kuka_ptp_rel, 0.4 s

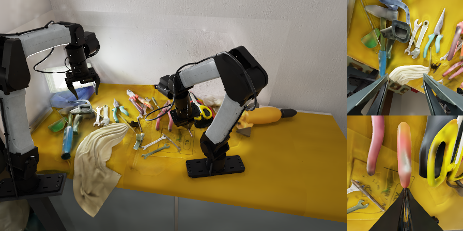R joints 33 73 38 -52 16 24, 183 -244 46, 18 -20 -96, 13 -97 22, 5. L joints -30 105 99 -84 0 -50, 292 139 164, -1 0 -100, 34 -94 -1, 70. Camera -552 -95 696, 78 -10 -62, -13 -99 0

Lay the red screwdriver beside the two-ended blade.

R: PTP_REL {A1 2.22, A2 -0.16, A3 -4.09, A4 3.31, A5 0.15, A6 2.38}
R: GRIP(0.0)
L: GRIP(71.1)
